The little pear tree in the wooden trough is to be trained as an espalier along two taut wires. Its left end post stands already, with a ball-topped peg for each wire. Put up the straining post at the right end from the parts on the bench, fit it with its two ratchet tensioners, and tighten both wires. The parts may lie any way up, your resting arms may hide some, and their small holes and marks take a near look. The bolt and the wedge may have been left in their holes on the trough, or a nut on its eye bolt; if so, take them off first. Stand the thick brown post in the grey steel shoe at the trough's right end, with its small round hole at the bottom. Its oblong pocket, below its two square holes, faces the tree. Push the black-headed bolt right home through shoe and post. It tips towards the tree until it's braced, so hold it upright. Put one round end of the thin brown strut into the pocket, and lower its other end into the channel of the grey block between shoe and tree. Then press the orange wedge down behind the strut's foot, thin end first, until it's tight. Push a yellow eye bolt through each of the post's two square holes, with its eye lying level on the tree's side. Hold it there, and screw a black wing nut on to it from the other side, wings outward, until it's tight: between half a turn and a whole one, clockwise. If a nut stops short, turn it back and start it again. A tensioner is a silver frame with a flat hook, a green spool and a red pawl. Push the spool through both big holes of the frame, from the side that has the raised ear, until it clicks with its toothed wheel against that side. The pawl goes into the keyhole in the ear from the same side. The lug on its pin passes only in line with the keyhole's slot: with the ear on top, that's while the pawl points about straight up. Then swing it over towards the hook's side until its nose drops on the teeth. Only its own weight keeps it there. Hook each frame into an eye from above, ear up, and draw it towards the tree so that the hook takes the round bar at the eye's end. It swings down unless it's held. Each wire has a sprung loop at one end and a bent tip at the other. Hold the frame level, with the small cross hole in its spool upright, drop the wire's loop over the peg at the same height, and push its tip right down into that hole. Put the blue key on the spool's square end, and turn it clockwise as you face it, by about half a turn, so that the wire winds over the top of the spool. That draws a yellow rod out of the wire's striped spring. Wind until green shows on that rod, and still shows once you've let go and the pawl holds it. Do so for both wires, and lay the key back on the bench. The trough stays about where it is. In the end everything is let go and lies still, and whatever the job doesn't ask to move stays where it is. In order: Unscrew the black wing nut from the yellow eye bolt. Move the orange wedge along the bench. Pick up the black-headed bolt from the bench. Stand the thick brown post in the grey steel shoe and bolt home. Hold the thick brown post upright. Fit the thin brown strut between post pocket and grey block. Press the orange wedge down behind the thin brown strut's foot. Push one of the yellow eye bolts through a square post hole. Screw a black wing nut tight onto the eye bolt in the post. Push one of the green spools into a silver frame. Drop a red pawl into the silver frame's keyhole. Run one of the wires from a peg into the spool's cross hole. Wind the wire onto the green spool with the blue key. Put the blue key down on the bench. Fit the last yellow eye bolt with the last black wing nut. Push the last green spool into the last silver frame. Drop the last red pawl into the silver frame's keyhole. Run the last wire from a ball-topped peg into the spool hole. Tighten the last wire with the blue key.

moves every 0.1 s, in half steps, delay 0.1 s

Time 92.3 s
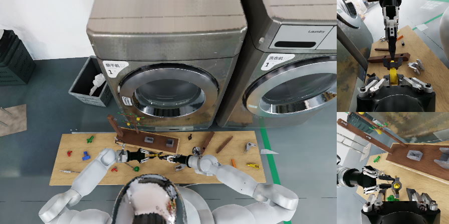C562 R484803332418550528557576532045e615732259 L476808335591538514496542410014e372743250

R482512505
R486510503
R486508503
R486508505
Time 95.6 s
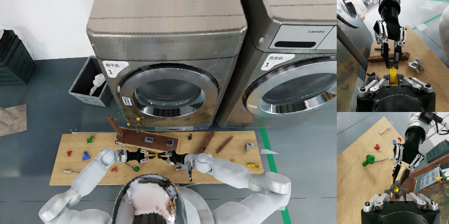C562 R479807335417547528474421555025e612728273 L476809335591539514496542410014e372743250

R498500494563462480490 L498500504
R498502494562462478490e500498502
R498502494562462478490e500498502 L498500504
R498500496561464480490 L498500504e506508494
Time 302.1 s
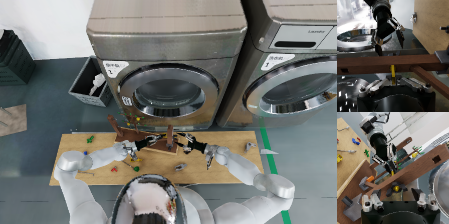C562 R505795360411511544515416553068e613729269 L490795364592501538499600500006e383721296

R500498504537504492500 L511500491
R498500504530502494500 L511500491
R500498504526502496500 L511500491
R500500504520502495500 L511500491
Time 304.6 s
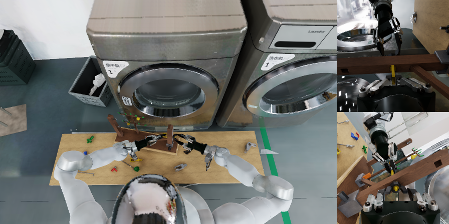C562 R505795361411511545516416552049e613730268 L490795364592501538499600500006e383721296

R504502500465500508490 L511500491
R504502502465500508490 L511500491
R504504502466500506490 L511500491
R502504500466500506490 L511500491
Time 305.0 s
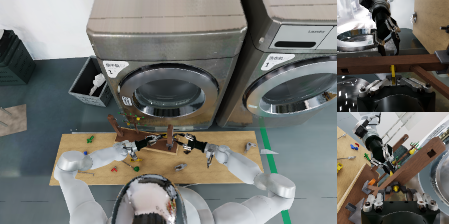C562 R505795361410515541520431570049e614727270 L490795364592501538499600500006e383721296

R504504500465500508490 L511500491
R504506500465498508490 L511500491
R502506502465498508490 L511500491
R500506504466500506490 L511500491
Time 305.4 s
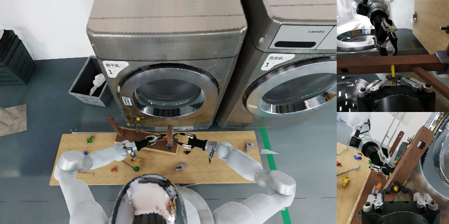C562 R505795360408520535523456587049e614725272 L490795364592501538499600500006e383721296

R498506502466500506490e494508502 L511500491
R500506502465500508490e492514501 L511500491
R500506502465500508490 L511500491
R502508500463500508490 L511500491
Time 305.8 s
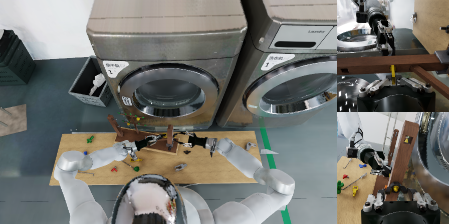C562 R505795360407523528525482595049e613726274 L490795364592501538499600500006e383721296

R502508500463500508490 L511500491
R500508500465500508490 L511500491
R500508500466500506490 L511500491
R500510500464498506490 L511500491
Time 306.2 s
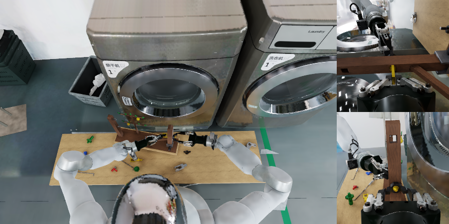C562 R505795360406524523525506597049e611727277 L490795364592501538499600500006e383721296

R498510498463498508490 L511500491
R498510498465500508490e483518509 L509500491
R498510498465500508490 L509500491
R498510498463500508490 L511500491
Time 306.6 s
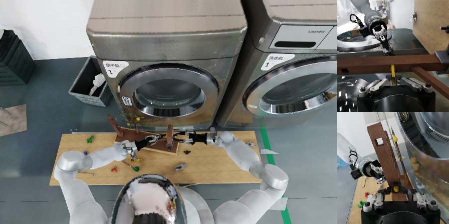C562 R505795360404522515522536591049e608728279 L490795364592501538499600500006e383721296

R500500500500500500490 L511500491
R500500500500500500490 L509500491
R502500498490502501490 L509500491
L511500491
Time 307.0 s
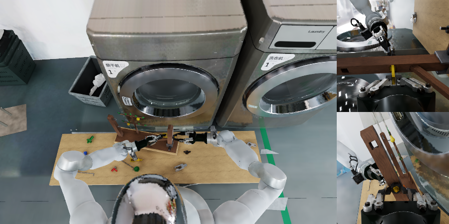C562 R505795360403522513522542588049e607729280 L490795364592501538499600500006e384721297

R502500498500500500515 L509500491500504500515
R502500498500500500515 L509500491500504500515
R502502498500500500513 L506500494500502500512
L496504504
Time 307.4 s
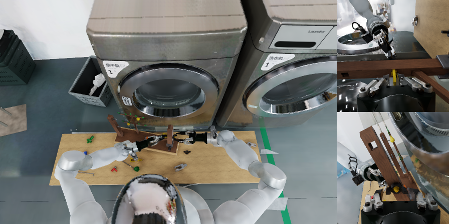C562 R505795360403522513522542588062e607729280 L492794362593500536500600500019e384721297

L496504504
L496504504
L496502502
hold
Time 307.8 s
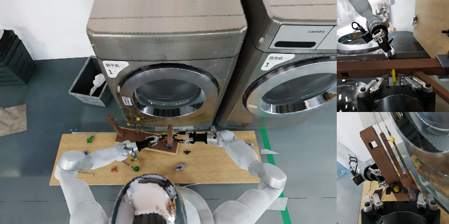C562 R505795360403522513522542588063e607729280 L491795362593501536499600500019e384721297

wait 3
R498502500
R496506500502498498500
R496506500
R494502500
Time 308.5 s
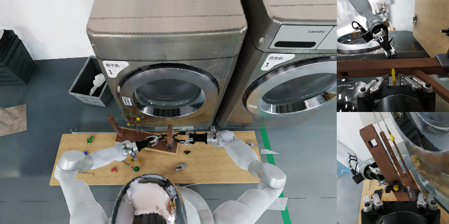C562 R505796360403523513522542588063e607729280 L491795362593501537499600500019e384721297

R496500500500500500460
R496500500500500500460
R496500500500500500460
R496500500500500500460
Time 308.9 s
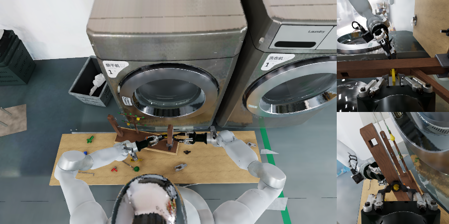C562 R504796360403523513522542588049e607729280 L491795362593501537499600500019e384721297

R496500500500500500460
R498500500500500500460
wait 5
R496500500492500501490
R496500500484500505490
